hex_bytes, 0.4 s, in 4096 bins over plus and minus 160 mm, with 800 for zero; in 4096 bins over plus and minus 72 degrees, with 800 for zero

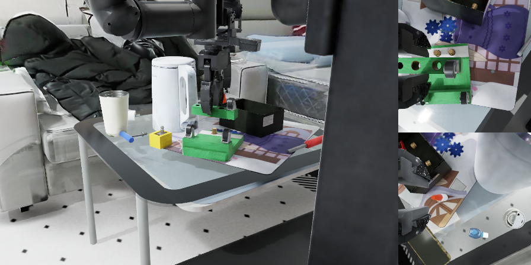R 90 269 1264, 0 100 0, -4 0 100, 37. L 38 280 1000, 0 100 0, -42 0 -91, 30. Camera 387, 0 33 94, 100 0 0

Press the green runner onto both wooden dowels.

8008008008008008008B382972A8CA7FC7FC7CFFFF
